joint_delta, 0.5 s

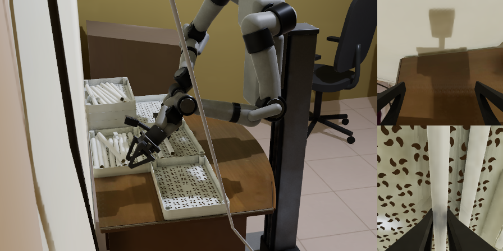R joints -29 34 -76 -107 -26 64 -45, 381 -69 35, 10 -2 -99, 99 3 10, 16. L joints 14 18 3 -122 1 56 -1, 551 279 128, 75 13 -65, -1 -98 -20, 89. Torso joints 720. Base. Camera 681 1656 834, -20 -90 -39, -98 22 0

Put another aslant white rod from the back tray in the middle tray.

R519487509528493482515519 B500500500
